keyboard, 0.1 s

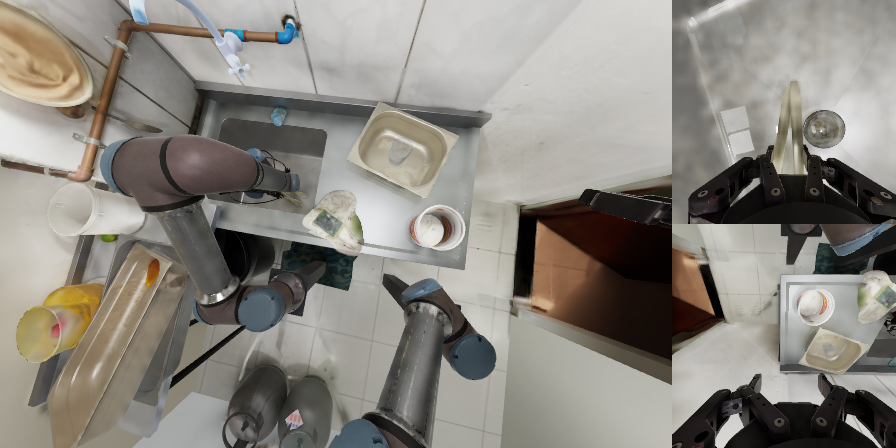R 431 335 75, 8 87 48, -99 0 16, 88. L -369 1005 296, 8 98 -20, 39 15 91, 48. Camera 773, -7 99 11, 100 7 0

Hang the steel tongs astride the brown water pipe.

L> x41
